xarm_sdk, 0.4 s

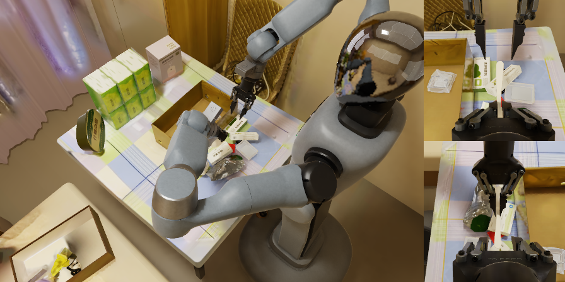R 373 4 224, 1 34 -94, 100 -1 0, 40. L 372 67 163, 0 -57 -82, -100 1 0, 9. Camera -27 612 1170, 35 -41 -84, -76 -66 0
right.set_servo_cartesian([373.1, 3.8, 223.8, 179.8, -19.9, 89.5])
right.set_gripper_position(330)
left.set_servo_cartesian([371.6, 67.0, 163.3, -179.7, -35.0, -90.5])
left.set_gripper_position(72)

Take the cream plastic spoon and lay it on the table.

right.set_servo_cartesian([371.5, 19.1, 184.2, 179.9, -19.1, 89.0])
right.set_gripper_position(323)
left.set_servo_cartesian([371.8, 67.1, 163.4, -179.7, -35.0, -90.6])
left.set_gripper_position(0)
